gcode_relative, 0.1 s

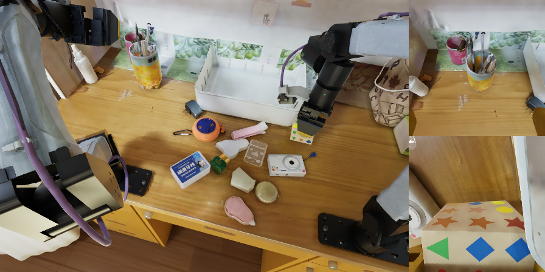R 240 -159 68, -20 3 -98, 94 -29 -20, 56. L 190 360 302, 84 2 -55, 3 -100 0, 93. Camera -198 20 560, 56 13 -82, 25 -97 1

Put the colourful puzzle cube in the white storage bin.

T1 G91 G1 X-1.2 Y-0.4 Z-0.3 A0.0 B0.1 C0.3 S16.3
